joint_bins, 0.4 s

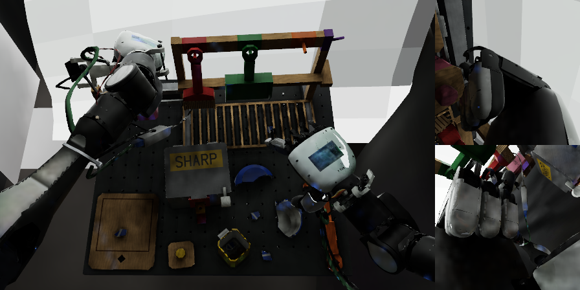R joints -45 -51 50 -173 -57 108, 441 -136 111, 0 79 -62, -79 -38 -48, 96, tips 43 142 76, 51 18 84, 28 80 14, 41 79 -2, 54 79 -14. L joints 6 -93 106 51 41 24, 619 143 113, -9 -22 -97, 99 4 -10, 56, tips 38 -115 76, 38 -33 79, 23 -73 15, 37 -72 0, 53 -72 -12. Camera 147 -12 851, 43 0 -90, -4 -100 -2

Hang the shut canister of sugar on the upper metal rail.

128 128 128 128 128 128 255 128 128 128 128 128 128 128 128 128 128 128 128 128 128 128 136 132 119 147 123 107 31 128 128 128 128 128 128 128 128 128 128 128 128 128 128 128
